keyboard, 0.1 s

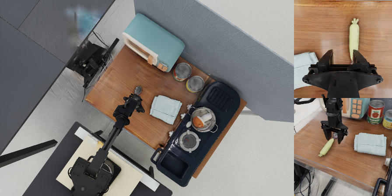R -53 870 19, -1 100 -2, -82 0 57, 43. Camera 920, 0 100 6, 100 0 0

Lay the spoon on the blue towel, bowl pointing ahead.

> a4 f8 w1
